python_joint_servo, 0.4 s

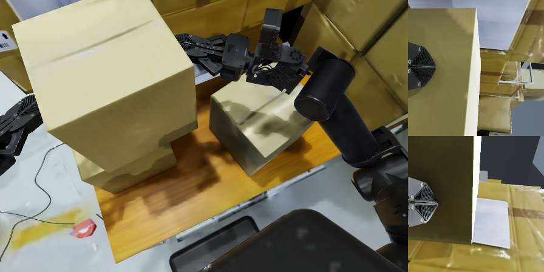R joints -18 -35 6 -125 -43 30 25, 529 -73 488, 61 79 5, 79 -62 6, 0. L joints -16 47 10 -112 54 34 -52, 505 201 492, 45 -89 -2, -89 -45 3, 0. Camera 162 25 896, 34 -16 -93, -42 -91 0
right.servo_j([-0.315, -0.618, 0.113, -2.174, -0.755, 0.523, 0.428])
right.gripper.move(0.000)
left.servo_j([-0.279, 0.827, 0.178, -1.953, 0.948, 0.595, -0.900])
left.gripper.move(0.000)

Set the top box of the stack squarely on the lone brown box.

right.servo_j([-0.416, -0.504, 0.283, -2.148, -0.672, 0.548, 0.340])
left.servo_j([-0.296, 0.857, 0.201, -1.804, 0.907, 0.526, -1.002])
